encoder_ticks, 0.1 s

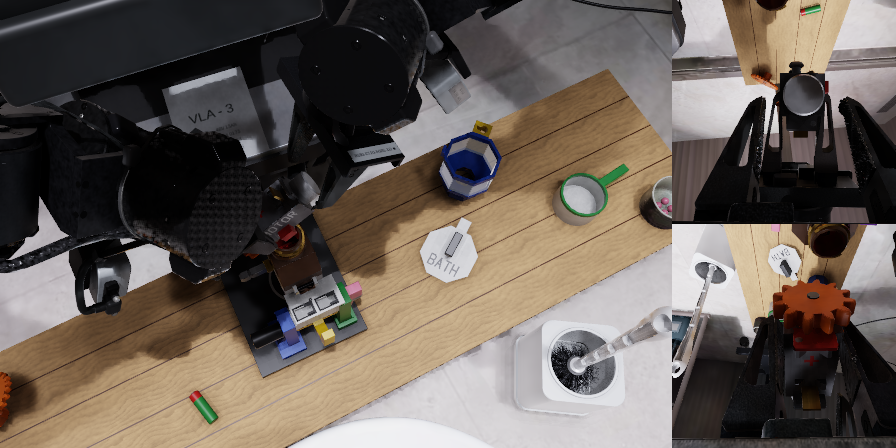R joints 63 100 -60 3 -25 122, 232 2 419, 4 42 -91, -98 -16 -11, 29. L joints -66 85 -43 -5 30 -138, 219 59 451, 16 -41 -90, 98 15 11, 44. Camera 427 4 912, -33 12 -94, 34 94 0
2767,3183,1360,2088,1767,3432,29,1296,3018,1560,1994,2388,483,44

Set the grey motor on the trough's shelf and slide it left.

2768,3181,1361,2084,1763,3433,0,1315,3031,1567,1971,2376,493,43
